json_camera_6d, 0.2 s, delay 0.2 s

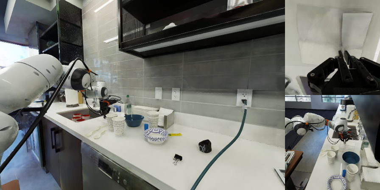R -360 212 1050, 0 96 27, -62 21 -75, 9. Camera 347, 0 -99 -10
{"arm": {"position": [-0.360, 0.212, 1.050], "rotation": [0.782, 0.167, -0.601, -0.624, 0.215, -0.751], "gripper": 0.009}}

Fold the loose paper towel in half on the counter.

{"arm": {"position": [-0.362, 0.193, 1.045], "rotation": [0.779, 0.159, -0.607, -0.627, 0.203, -0.752], "gripper": 0.052}}
